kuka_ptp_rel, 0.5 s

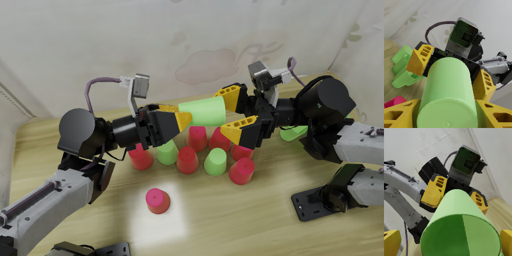R joints 30 68 17 62 -51 38, 196 -51 248, 16 98 13, 87 -8 -48, 86. L joints -31 80 28 61 58 -63, 213 18 246, 1 -100 8, -58 6 81, 45. Camera -5 61 713, 37 -10 -92, -25 -97 0

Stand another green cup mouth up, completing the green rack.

R: PTP_REL {A1 -0.17, A2 0.39, A3 -0.09, A4 0.66, A5 -0.14, A6 0.11}
R: GRIP(87.5)
L: GRIP(34.8)
